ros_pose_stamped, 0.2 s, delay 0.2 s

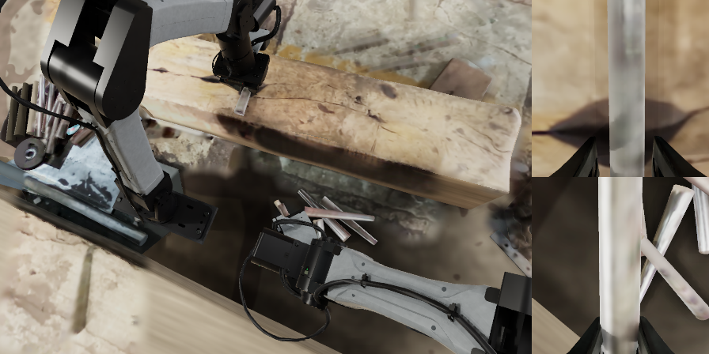R 2 -8 140, 2 6 -100, 74 -67 -3, 22. L 311 249 158, -3 -1 -100, 8 -100 1, 36. Camera -10 5 862, 20 18 -96, 36 -93 -10
right_pose: {position: {x: 0.0021, y: -0.0080, z: 0.1403}, orientation: {x: -0.913, y: -0.406, z: -0.023, w: 0.025}}
right_gripper: {position: 0.0219}
left_pose: {position: {x: 0.3108, y: 0.2495, z: 0.1583}, orientation: {x: 0.999, y: 0.038, z: -0.016, w: 0.005}}
left_gripper: {position: 0.0358}

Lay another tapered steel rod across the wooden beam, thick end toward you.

right_pose: {position: {x: 0.0981, y: -0.0665, z: 0.2419}, orientation: {x: -0.969, y: -0.246, z: -0.016, w: 0.000}}
right_gripper: {position: 0.0000}
left_pose: {position: {x: 0.3044, y: 0.2445, z: 0.2142}, orientation: {x: 1.000, y: 0.009, z: -0.020, w: 0.002}}
left_gripper: {position: 0.0364}
